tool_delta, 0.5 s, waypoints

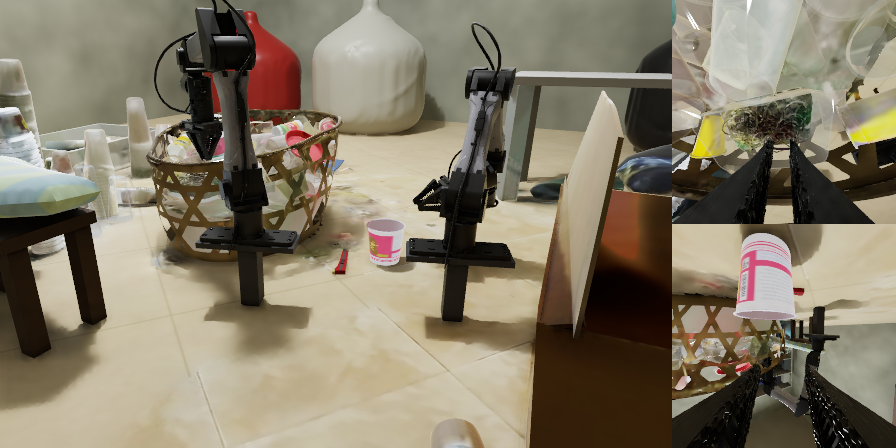R 219 379 1163, -93 37 -6, 6 0 -100, 49. L -335 273 1226, 0 100 1, 75 1 -66, 20. Camera 548, 0 35 94, 100 -1 0

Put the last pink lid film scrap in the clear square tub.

R499501500499499501499 L495501521498499501498
